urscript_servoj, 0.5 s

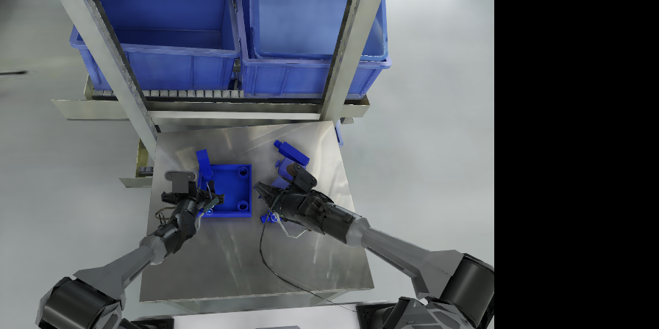R joints 46 90 -59 -10 31 87, 298 -31 102, 45 32 -83, 45 72 52, 26. L joints -29 91 -38 -59 -19 43, 376 159 70, 80 -12 -59, 12 99 -4, 51. Camera -7 32 849, 49 -1 -87, -6 -100 -2
servoj([0.7945, 1.5684, -1.0357, -0.1683, 0.5374, 1.5126]) # right
rq_move(176) # right
servoj([-0.4994, 1.5923, -0.6643, -1.0234, -0.3324, 0.7486]) # left
rq_move(102) # left

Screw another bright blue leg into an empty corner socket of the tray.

servoj([0.6083, 1.5693, -1.1093, 0.2071, 0.7107, 1.3846]) # right
rq_move(174) # right
servoj([-0.5091, 1.6330, -0.6555, -1.0663, -0.4145, 0.7546]) # left
